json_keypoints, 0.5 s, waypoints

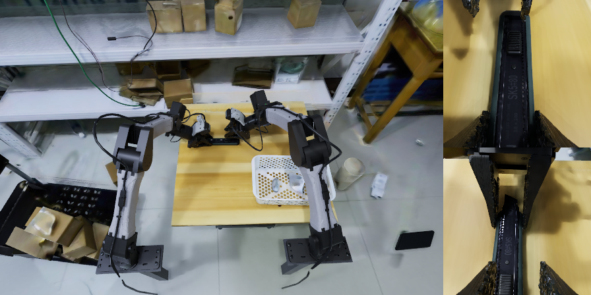R 469 -36 59, 2 84 -55, 100 -4 -1, 34. L 461 41 14, -5 -83 -55, -100 5 2, 34. Camera -146 0 876, 55 -1 -83, -4 -100 -2
{"right": {"points": [466.4, -136.2, 125.2, 442.3, -34.8, 59.9, 496.1, -36.8, 59.1]}, "left": {"points": [467.0, 140.7, 80.2, 434.3, 41.9, 14.6, 488.5, 39.5, 13.8]}}

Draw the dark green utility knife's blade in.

{"right": {"points": [462.3, -139.5, 157.2, 439.0, -39.6, 89.4, 492.7, -42.0, 88.7]}, "left": {"points": [468.3, 144.1, 80.1, 453.1, 45.5, 12.6, 473.1, 44.8, 12.1]}}
